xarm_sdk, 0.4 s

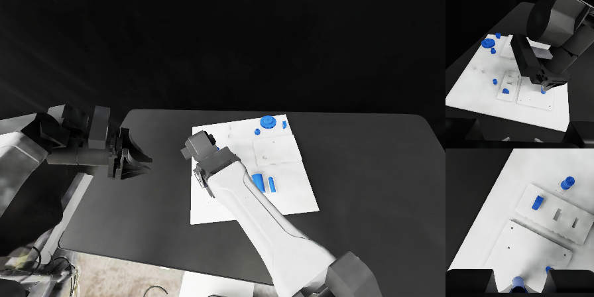R 384 62 47, 31 25 -92, 62 -78 0, 13. L 389 243 177, 30 -78 -56, -93 -37 2, 31. Camera 188 -39 598, 53 17 -83, 13 -98 -12
right.set_servo_cartesian([384.5, 61.6, 47.2, -180.0, -23.2, 38.5])
right.set_gripper_position(149)
left.set_servo_cartesian([389.0, 243.2, 176.6, 177.8, -56.2, -66.2])
left.set_gripper_position(359)

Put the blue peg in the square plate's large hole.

right.set_servo_cartesian([380.7, 58.8, 44.3, -180.1, -29.9, 38.5])
right.set_gripper_position(0)
left.set_servo_cartesian([389.0, 243.2, 176.5, 177.5, -56.2, -66.0])
left.set_gripper_position(368)
